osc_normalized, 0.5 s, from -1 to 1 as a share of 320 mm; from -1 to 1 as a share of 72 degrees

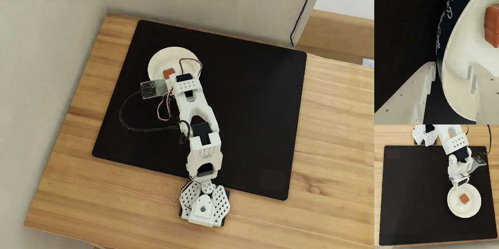R 231 114 47, 34 15 -93, 85 37 37, 19. Camera -197 1 853, 38 8 -92, 22 -98 0

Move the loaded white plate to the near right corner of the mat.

[0.001, 0.001, -0.008, -0.004, 0.009, 0.000, 1.00]
